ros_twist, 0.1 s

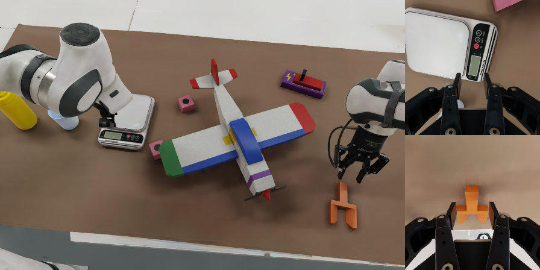R 352 -404 54, -48 7 -87, -14 -99 0, 50. L 439 298 126, 8 9 -99, -99 -12 -9, 36. Camera -4 8 856, 49 3 -87, 9 -100 2

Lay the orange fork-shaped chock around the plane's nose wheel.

right_twist: {linear: {x: 0.000, y: 0.000, z: 0.000}, angular: {x: 0.00, y: 0.00, z: 0.00}}
right_gripper: {position: 0.050}
left_twist: {linear: {x: 0.019, y: 0.274, z: -0.028}, angular: {x: -0.09, y: -0.05, z: 0.73}}
left_gripper: {position: 0.036}
